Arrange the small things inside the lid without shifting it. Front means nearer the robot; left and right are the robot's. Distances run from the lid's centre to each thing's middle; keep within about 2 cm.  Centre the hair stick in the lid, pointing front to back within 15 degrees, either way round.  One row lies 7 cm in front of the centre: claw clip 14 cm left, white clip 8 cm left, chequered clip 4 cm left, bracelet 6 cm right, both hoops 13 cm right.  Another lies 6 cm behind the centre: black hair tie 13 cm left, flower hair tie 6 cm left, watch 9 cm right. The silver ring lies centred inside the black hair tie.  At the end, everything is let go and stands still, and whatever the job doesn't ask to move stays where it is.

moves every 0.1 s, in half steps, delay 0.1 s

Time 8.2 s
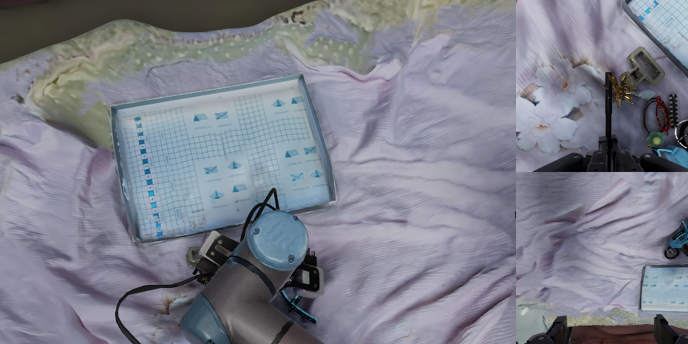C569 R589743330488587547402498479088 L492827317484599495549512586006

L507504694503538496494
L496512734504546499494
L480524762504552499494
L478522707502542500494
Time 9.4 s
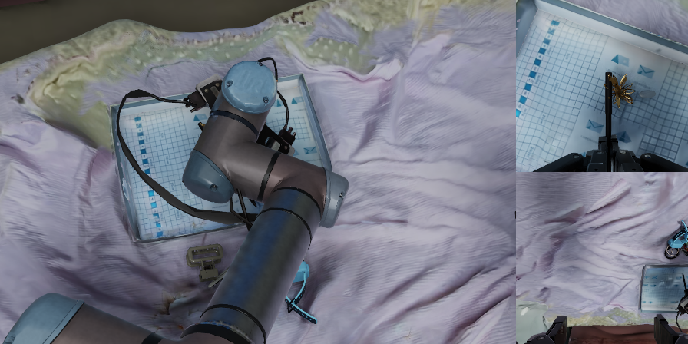C569 R589743330488587547402498479088 L483835382485599505582510556006

L494504513
L497502506
hold
hold
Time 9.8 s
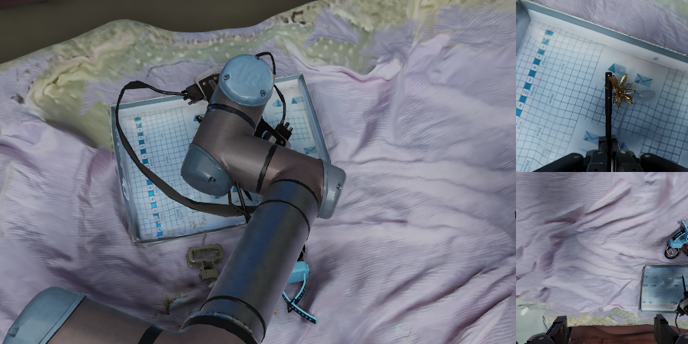C569 R589743330488587547402498479088 L482836385484599506583510554006

hold
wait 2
L501510504502518500494
L503522509502534498494
L502532511502536498494
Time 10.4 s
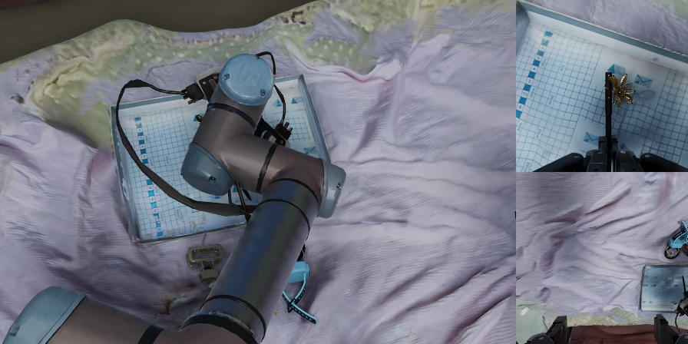C569 R589743330488587547402498479088 L482836385484599506584510554006

L500540510502534500494
L499544508500526500494
L499542508500522500494
L499536506500516500494
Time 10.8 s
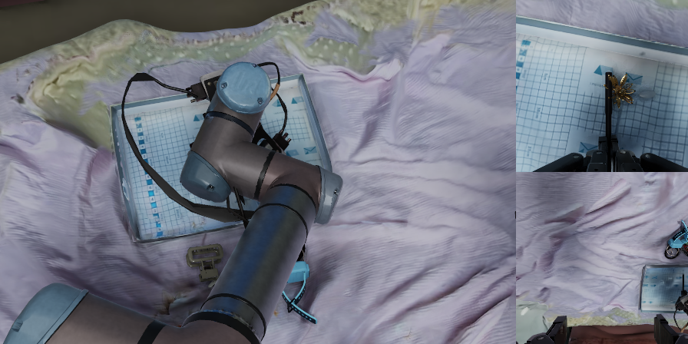C569 R589743330488587547402498479088 L482841387485599509591510540006

L497530504500510500494
L498524502
L498516500500502500514
L498512500500502500514
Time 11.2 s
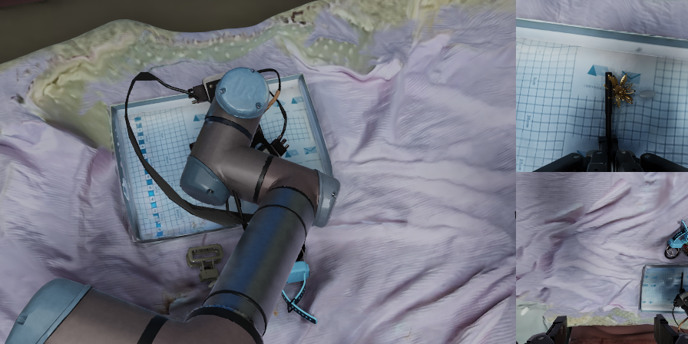C569 R589743330488587547402498479088 L482844387486598510593510535006

L500506498500500500514
L500506498500500500514
L500504498500500500505
hold
